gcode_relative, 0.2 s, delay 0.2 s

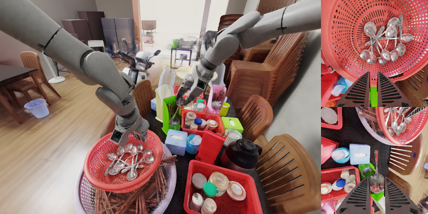R 634 -82 369, 31 32 -90, 15 91 38, 41. L 459 115 266, 32 -9 -94, 43 90 6, 20. Base. Camera 53 25 746, 81 1 -58, 1 -100 1

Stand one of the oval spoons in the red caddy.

T1 G91 G1 X6.8 Y-3.7 Z2.0 A-1.7 B-3.4 C3.0 S0.0
T2 G91 G1 X-4.7 Y7.5 Z-5.8 A-0.2 B2.0 C3.3 S19.4
